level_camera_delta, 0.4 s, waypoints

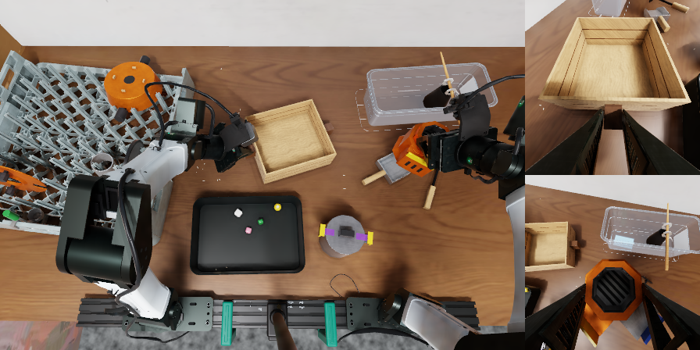R 352 574 278, -14 77 62, 98 0 22, 68. L -42 722 323, 70 66 25, 32 2 -95, 23. Camera 789, 0 94 33, 100 0 0

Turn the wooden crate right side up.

R500500500500500500459 L502518500497502503497
